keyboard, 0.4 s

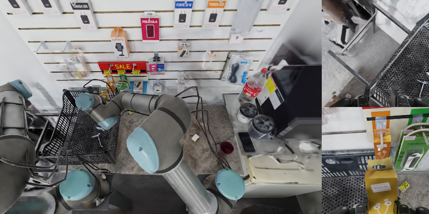R -346 865 610, -4 83 56, 100 5 -1, 40. L -710 742 398, -6 100 7, 77 0 64, 37. Camera 1162, 0 83 55, 100 0 0

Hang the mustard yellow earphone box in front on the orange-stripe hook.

R> a2 r8 w17 x1 L> x1
